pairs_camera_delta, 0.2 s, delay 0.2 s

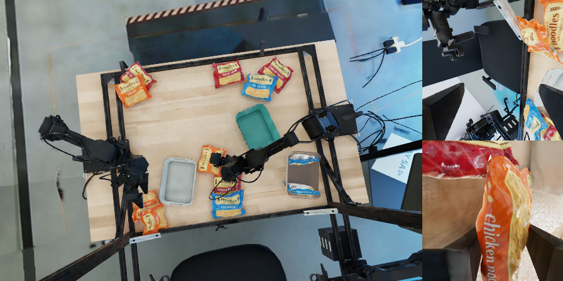R 20 88 1423, -65 -3 76, -73 -25 -63, 38. L -248 213 1197, 26 85 45, 2 -47 88, 79. Camera 1448, 0 -15 -99

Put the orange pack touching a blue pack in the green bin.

R: position x=-3 y=-1 z=-7 rotation rx=+0.6 ry=-1.8 rz=-0.2 grip=-38 | L: position x=+0 y=+0 z=+0 rotation rx=+0.0 ry=+0.1 rz=+0.0 grip=+1
